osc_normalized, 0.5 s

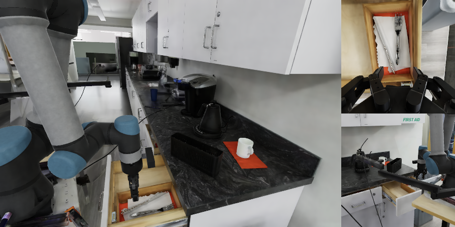R 325 -80 -2, 5 -2 -100, -33 -94 0, 65. Camera 159 -553 509, 52 78 -36, 84 -54 4

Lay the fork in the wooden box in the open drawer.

[0.003, 0.000, 0.016, -0.003, -0.003, 0.000, -1.00]
